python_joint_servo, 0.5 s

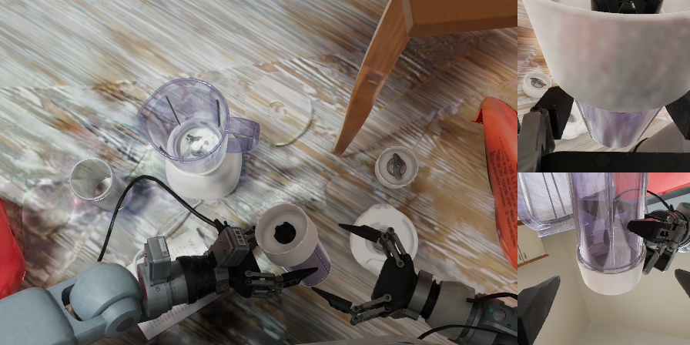R joints -122 22 18 124 -146 -34 15, 191 -71 399, 49 87 -10, -84 50 20, 101. L joints 44 -24 49 -120 -57 -6 17, 204 -43 346, 15 -95 -27, -84 -26 47, 70. Camera 140 31 1333, 19 -2 -98, -10 -99 0
right.servo_j([-2.122, 0.391, 0.311, 2.168, -2.540, -0.591, 0.265])
right.gripper.move(0.101)
left.servo_j([0.763, -0.417, 0.860, -2.098, -0.999, -0.108, 0.304])
left.gripper.move(0.070)

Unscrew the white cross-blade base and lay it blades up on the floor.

right.servo_j([-1.942, 0.567, 0.235, 2.188, -2.589, -0.404, 0.320])
left.gripper.move(0.029)
